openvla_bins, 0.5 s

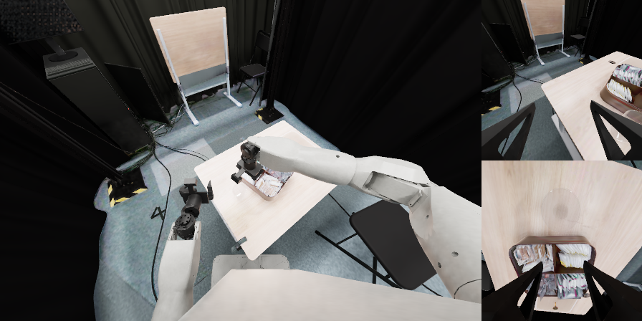R 42 69 707, 0 57 82, -74 -55 38, 68. L -188 106 659, -1 -56 83, 100 -3 -1, 89. Base. Camera 771, -1 -57 -82

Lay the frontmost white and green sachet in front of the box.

208 60 175 127 126 122 96 128 128 128 128 128 128 252 128 128 128
